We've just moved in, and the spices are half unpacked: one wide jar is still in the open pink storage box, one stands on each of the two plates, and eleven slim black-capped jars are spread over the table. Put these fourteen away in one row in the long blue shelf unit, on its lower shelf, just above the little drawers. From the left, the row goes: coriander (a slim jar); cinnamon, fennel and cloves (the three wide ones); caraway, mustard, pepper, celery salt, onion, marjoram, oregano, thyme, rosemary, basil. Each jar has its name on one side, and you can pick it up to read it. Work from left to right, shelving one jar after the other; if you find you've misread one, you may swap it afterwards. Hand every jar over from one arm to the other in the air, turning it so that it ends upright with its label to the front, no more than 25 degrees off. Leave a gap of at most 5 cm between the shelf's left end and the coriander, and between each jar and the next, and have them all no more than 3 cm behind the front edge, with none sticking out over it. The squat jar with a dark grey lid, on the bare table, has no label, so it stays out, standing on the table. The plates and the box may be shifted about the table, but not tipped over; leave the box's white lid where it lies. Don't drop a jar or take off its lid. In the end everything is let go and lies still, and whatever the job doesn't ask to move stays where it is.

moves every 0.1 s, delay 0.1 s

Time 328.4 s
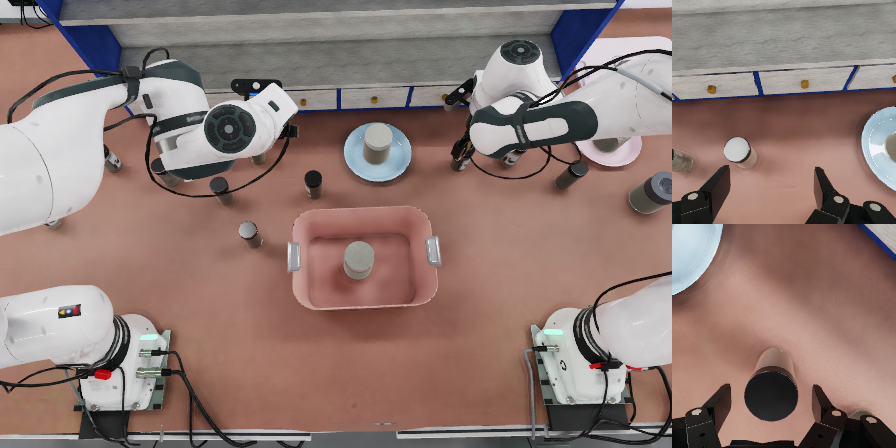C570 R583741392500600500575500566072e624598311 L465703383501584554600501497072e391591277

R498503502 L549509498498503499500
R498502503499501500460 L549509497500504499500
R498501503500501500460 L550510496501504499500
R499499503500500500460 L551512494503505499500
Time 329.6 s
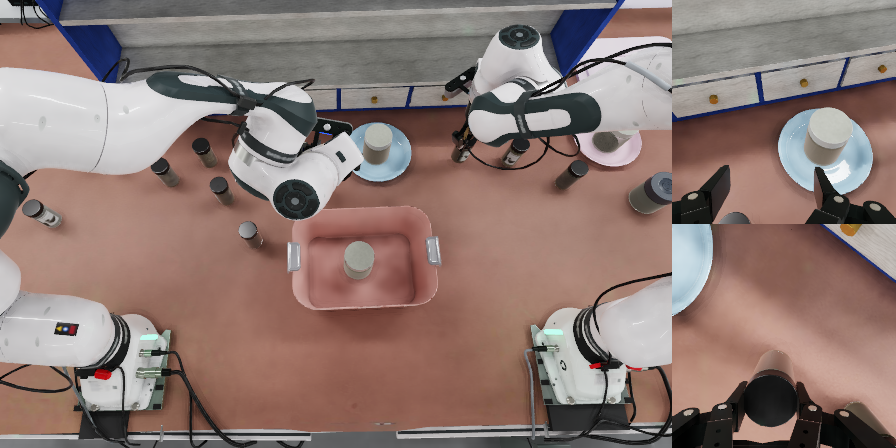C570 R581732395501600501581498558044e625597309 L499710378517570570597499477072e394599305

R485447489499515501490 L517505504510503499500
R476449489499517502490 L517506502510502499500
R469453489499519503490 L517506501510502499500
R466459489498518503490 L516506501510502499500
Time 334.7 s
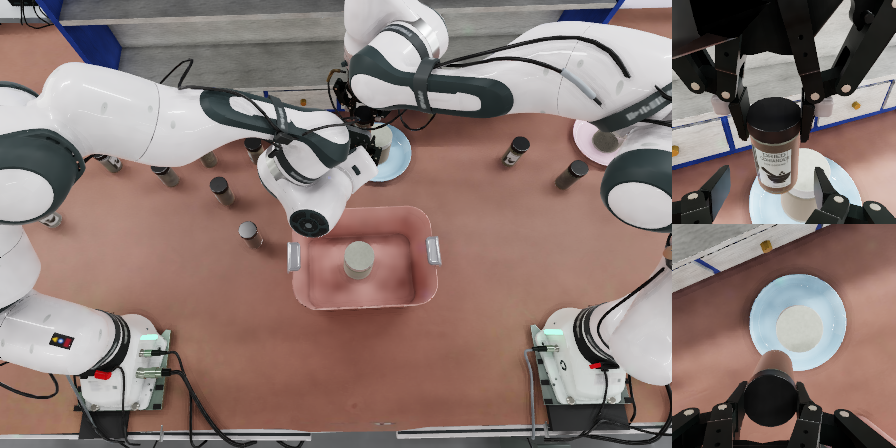C570 R514705392500600500594500466044e602610317 L512713390526550582595501469072e401609317

L508506516
L507505512
L505504509
L504504506
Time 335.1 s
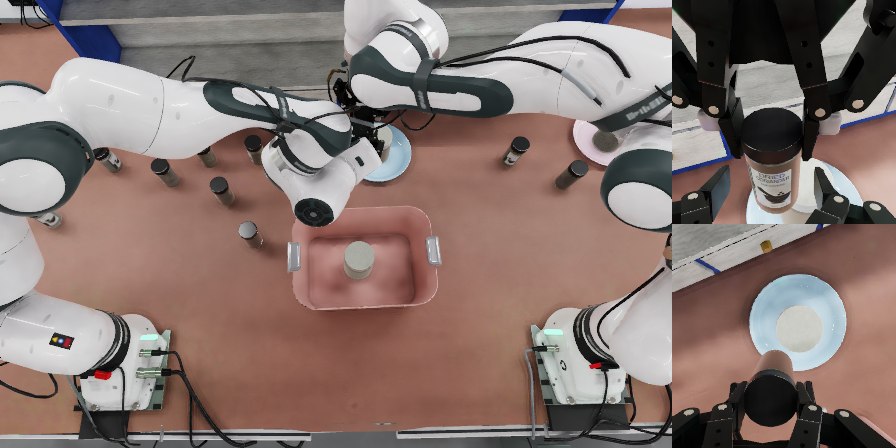C570 R514705392500600500594500466044e602610317 L513714394526551582595500469072e402612320

L503503504
L503503503
L502503503
L502503502
L502503502
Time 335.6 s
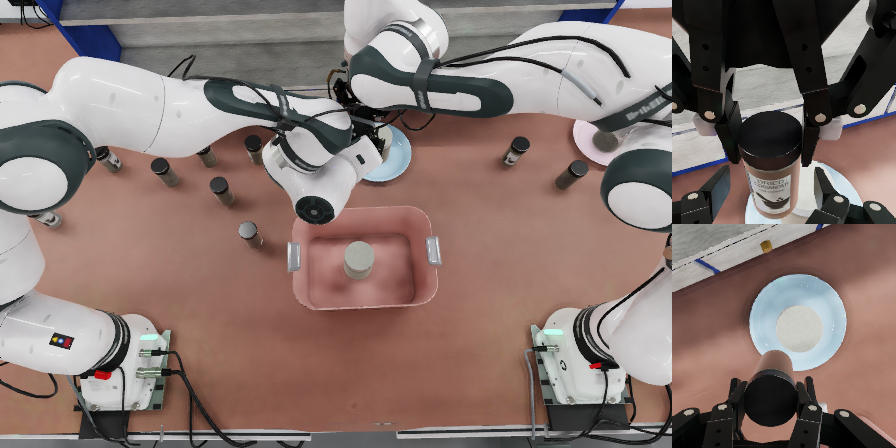C570 R514705392500600500594500466044e602610317 L513714395527551582595500469072e402612320

L502503501
L503502500
L502500499501500500460
L502499499501500500460
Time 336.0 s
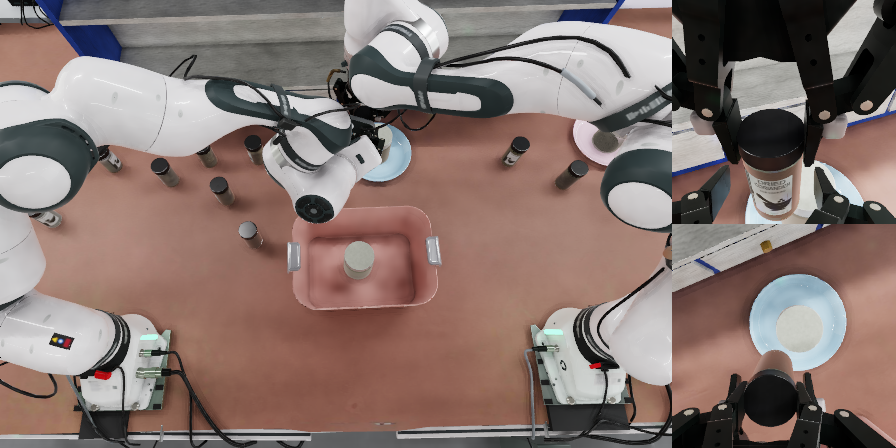C570 R514705392500600500594500466044e602610317 L514715395527551582595501468071e402613321

L501498499500500500460
L499498500500499500460
L499498500500499499460
L499498500500499499460
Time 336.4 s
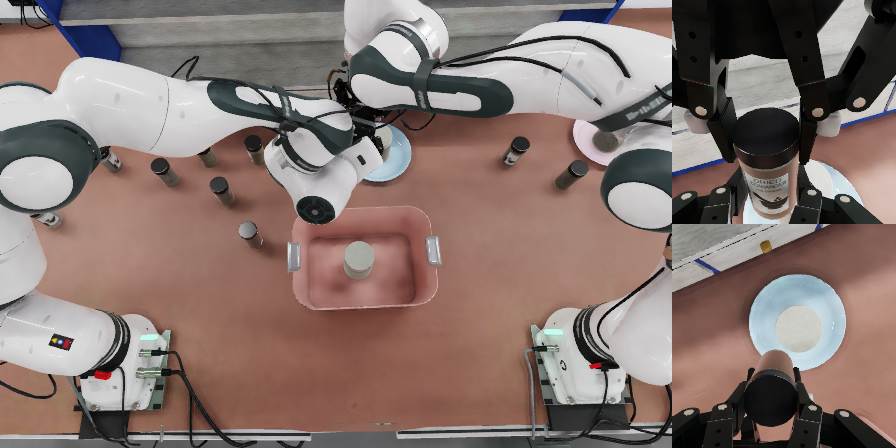C570 R514705392500600500594500466044e602610317 L514715395527551582595501468043e403613321

L499498500500499499460
L499498500
L499498500
L499498500
L499498500
R499499499500501500519 L499498500
R499500499500501500519 L499499500
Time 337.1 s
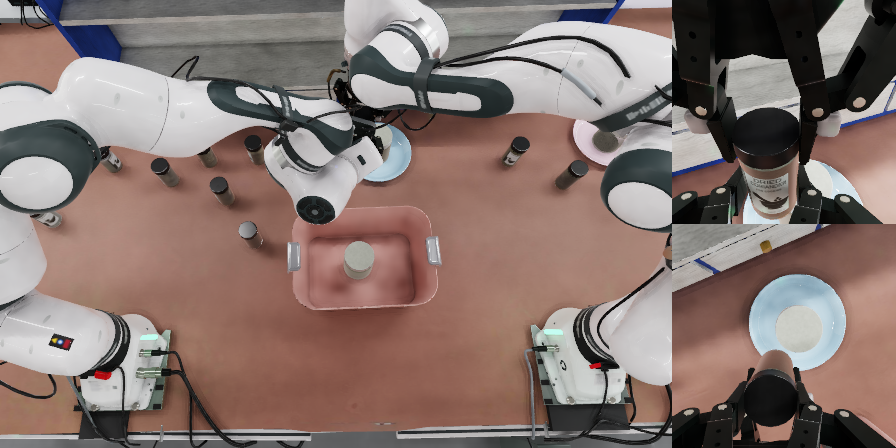C570 R514705392500600500594500466044e602610317 L514715395527551582595501468043e403613321

R499500499500501500519
R499500499500501500515
hold
hold
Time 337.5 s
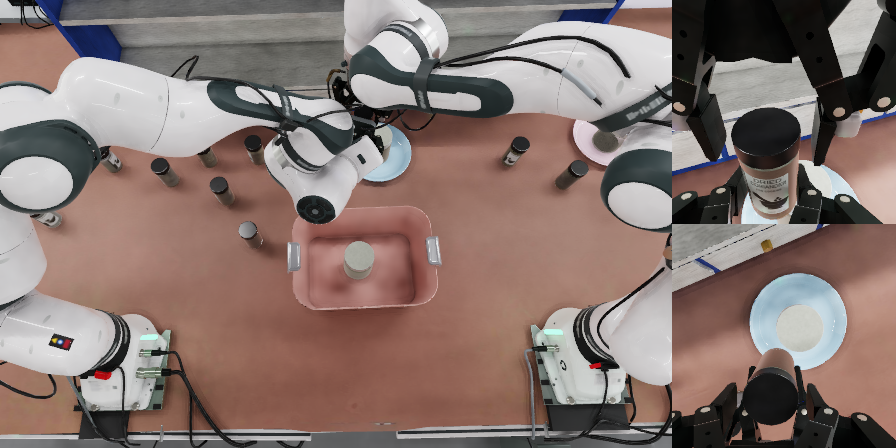C570 R513705392500600500594500466063e602610317 L514715395527551582595499469043e403613321

hold
hold
hold
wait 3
R501491500
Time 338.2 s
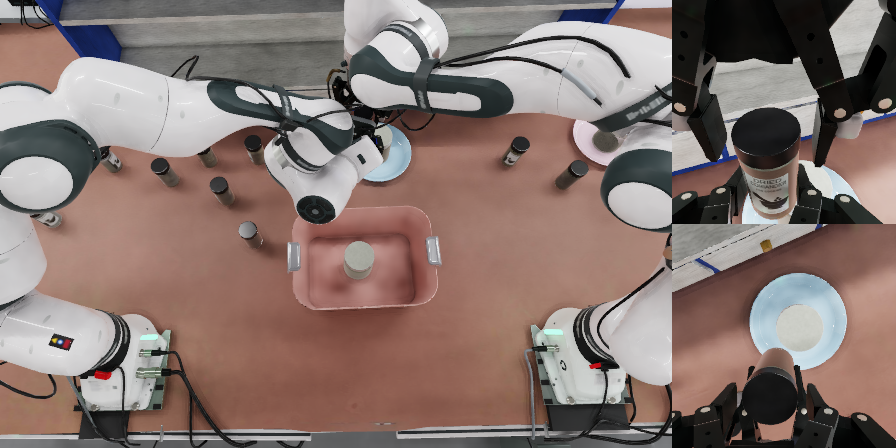C570 R513705392500600500594500465063e602610317 L514715395527550582595499469043e403613321

R501482500
R501476500
R502472498
R502479497 L490500501
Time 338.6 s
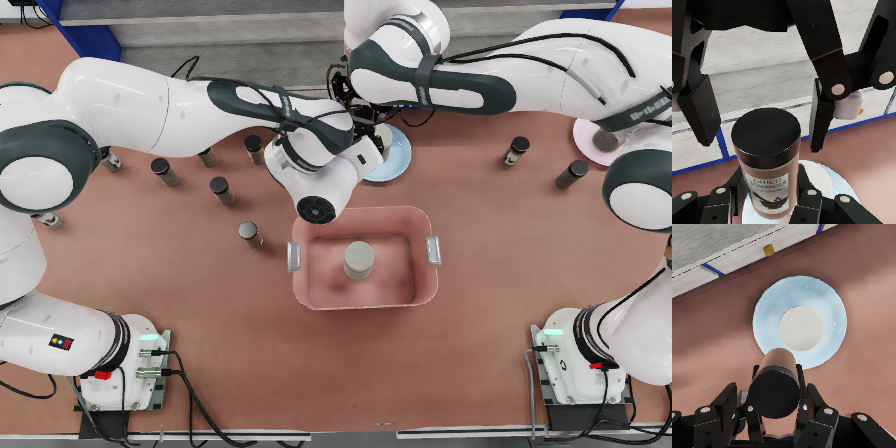C570 R513701393499600500594501465063e603609317 L514715395527550582595500469043e403613321

R502488497 L482499503500499501490
R502496497 L468498507500497501490
R502500497 L455497510500496500490
R502500498 L458496509500496500490
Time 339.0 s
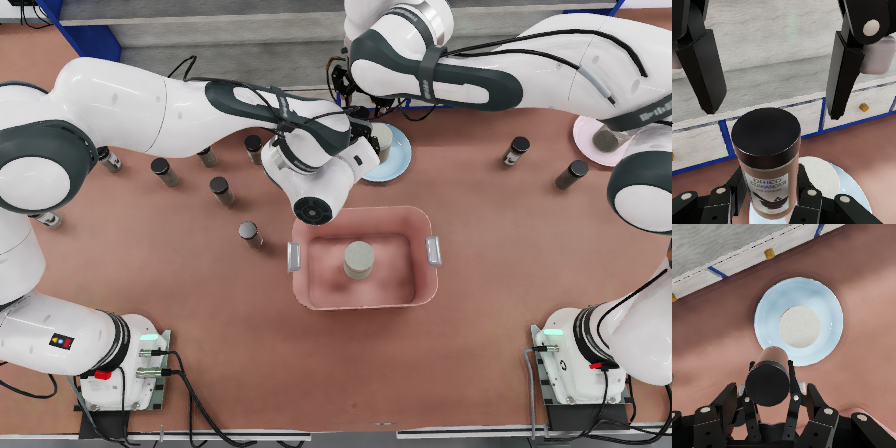C570 R513697392500600500594500465063e603609316 L509716396525551583596501471043e401611320

R502503499499497500526 L454495508500496499490
R503506501500494500526 L454495507500496498490
R503508502500492500526 L452496507499496498490
R505512503500489500513 L450496508499496498490
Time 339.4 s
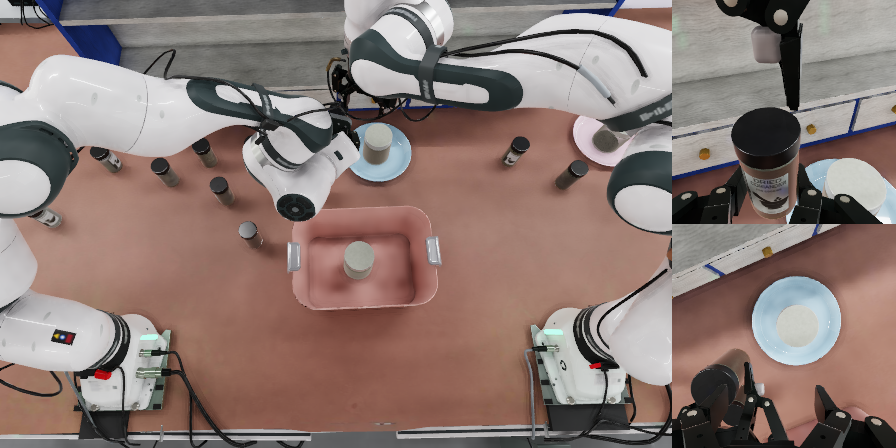C570 R514697392500600500594500467089e603609316 L496716399519550584597502476043e397607316

R507516504500488500500 L448495508499497498490
R508519506500487500500 L449495508500497498490
R508521508500487500500 L449495507500497497490
R508522509501486501500 L450495507500497497490
